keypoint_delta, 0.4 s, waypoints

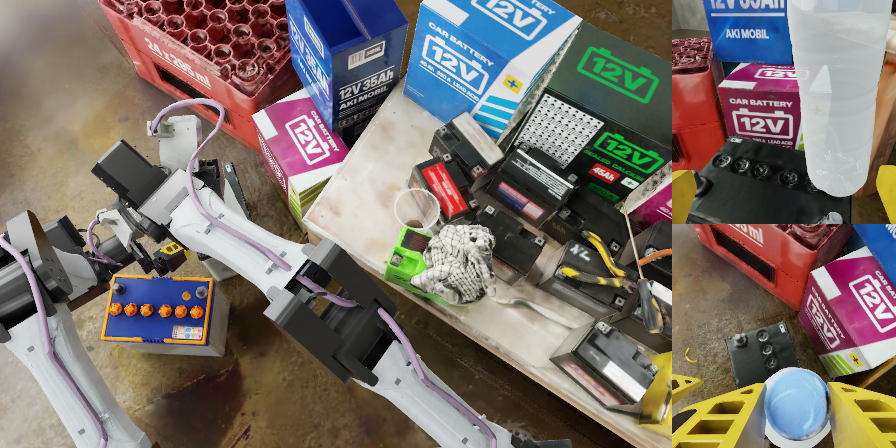R -214 783 382, 1 72 69, 100 -7 6, 30. L -295 924 353, 77 12 62, 63 -1 -78, 94. Camera 892, 0 94 35, 100 0 0

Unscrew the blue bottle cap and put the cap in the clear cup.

R496480505506484515485490511 L501502500502496496504497498
